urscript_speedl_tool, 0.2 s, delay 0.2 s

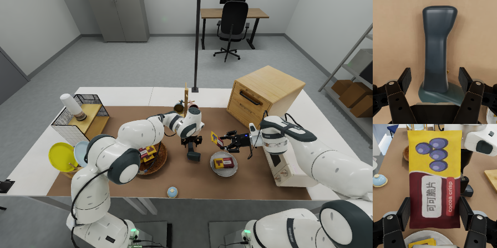R 200 755 497, -91 41 12, 13 0 99, 66. L 23 915 577, -4 100 -3, 100 4 7, 74. Camera 964, -1 76 65, 100 1 0

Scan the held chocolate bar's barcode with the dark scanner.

speedl(in_tool([0.000, 0.000, 0.000, 0.00, 0.00, 0.00]), a=5) # right
rq_move(179) # right
speedl(in_tool([-0.002, -0.001, 0.003, -0.01, -0.01, -0.01]), a=5) # left
rq_move(156) # left
